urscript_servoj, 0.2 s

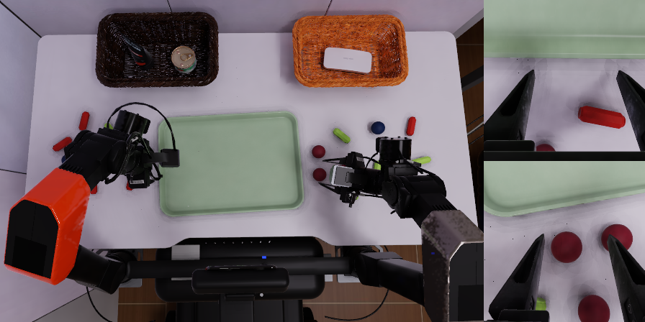R joints 2 90 -38 20 41 -77, 234 -215 67, 25 69 -68, 97 -19 17, 54. L joints -17 105 -64 43 -7 68, 262 229 29, 3 -15 -99, -100 -3 -2, 71. Camera 145 -2 874, 15 -1 -99, -2 -100 0
servoj([0.0395, 1.5730, -0.6717, 0.3406, 0.7227, -1.3461]) # right
rq_move(107) # right
servoj([-0.2953, 1.8395, -1.1116, 0.7463, -0.1220, 1.1955]) # left
rq_move(61) # left

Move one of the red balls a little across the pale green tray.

servoj([0.0338, 1.6138, -0.6721, 0.3435, 0.7254, -1.3545]) # right
rq_move(108) # right
servoj([-0.2976, 1.8755, -1.1185, 0.7462, -0.1220, 1.1925]) # left
rq_move(64) # left
